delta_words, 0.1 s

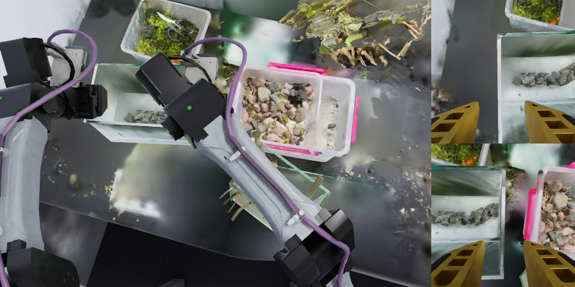R -63 683 271, 5 89 45, 100 -2 -7, 41. L -305 685 296, 5 89 45, 100 -1 -8, 46. Camera 863, -6 96 27, 100 6 0

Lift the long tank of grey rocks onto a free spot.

R left 3 down 39 away 24 tipleft 1 close 1 L left 2 down 36 away 20 tipaway 1 ccw 1 tipleft 1 close 1
